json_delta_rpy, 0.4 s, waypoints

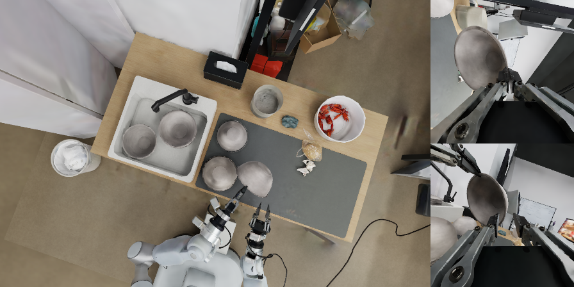R 547 -119 209, 95 12 29, 1 -94 35, 31. L 598 -10 288, 93 -37 0, 4 11 99, 6. Camera 649 139 1324, 8 2 -100, 29 -96 1

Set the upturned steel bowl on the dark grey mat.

{"right": {"position": {"x": 0.0, "y": -0.1, "z": -0.3}, "rotation": {"roll": -0.1, "pitch": 0.1, "yaw": 0.0}, "grip": 0.30}, "left": {"position": {"x": 0.7, "y": 2.2, "z": 0.5}, "rotation": {"roll": 0.2, "pitch": -0.1, "yaw": 0.4}, "grip": 0.00}}
